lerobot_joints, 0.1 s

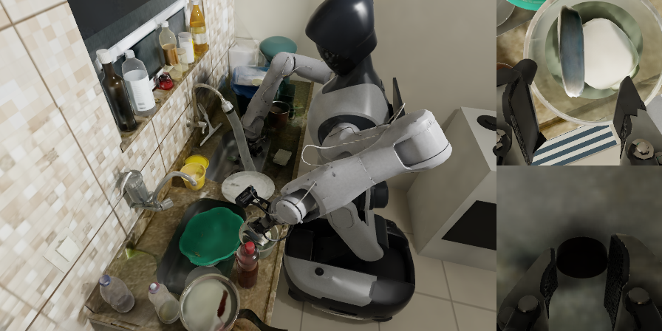R joints 17 -79 -63 -83 15 -6 42, 385 -191 19, -7 -15 -99, 92 -39 0, 31. L joints 49 54 -23 -130 -2 -30 -14, 228 450 308, 43 -20 -88, -41 -91 0, 45. Camera 136 983 1129, 17 -69 -71, -97 -25 1
{"right_j1.pos": 16.8, "right_j2.pos": -79.3, "right_j3.pos": -63.1, "right_j4.pos": -82.6, "right_j5.pos": 14.9, "right_j6.pos": -6.4, "right_j7.pos": 42.4, "right_grip.pos": 26, "left_j1.pos": 49.5, "left_j2.pos": 54.3, "left_j3.pos": -23.3, "left_j4.pos": -130.4, "left_j5.pos": -1.8, "left_j6.pos": -30.3, "left_j7.pos": -13.8, "left_grip.pos": 37}

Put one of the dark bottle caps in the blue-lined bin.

{"right_j1.pos": 23.5, "right_j2.pos": -76.8, "right_j3.pos": -62.1, "right_j4.pos": -88.3, "right_j5.pos": 15.6, "right_j6.pos": -6.8, "right_j7.pos": 43.1, "right_grip.pos": 0, "left_j1.pos": 49.5, "left_j2.pos": 54.3, "left_j3.pos": -23.3, "left_j4.pos": -130.4, "left_j5.pos": -1.8, "left_j6.pos": -30.3, "left_j7.pos": -13.8, "left_grip.pos": 38}
